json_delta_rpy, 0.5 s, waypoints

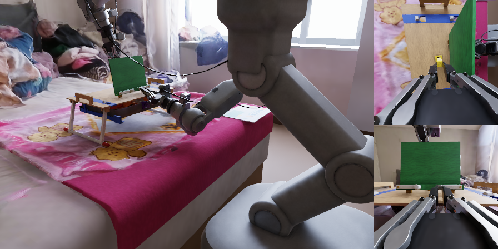R 511 61 176, 96 2 27, 2 -100 0, 12. L 614 102 262, -11 -23 -97, -99 -2 12, 13. Camera -461 948 466, 59 -73 -33, -78 -63 0

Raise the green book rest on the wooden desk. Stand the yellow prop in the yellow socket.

{"right": {"position": {"x": 0.0, "y": 0.1, "z": 0.1}, "rotation": {"roll": 0.0, "pitch": 0.0, "yaw": 0.1}, "grip": 0.00}, "left": {"position": {"x": 0.5, "y": 3.0, "z": -4.2}, "rotation": {"roll": -2.4, "pitch": 0.6, "yaw": 0.7}, "grip": 0.00}}
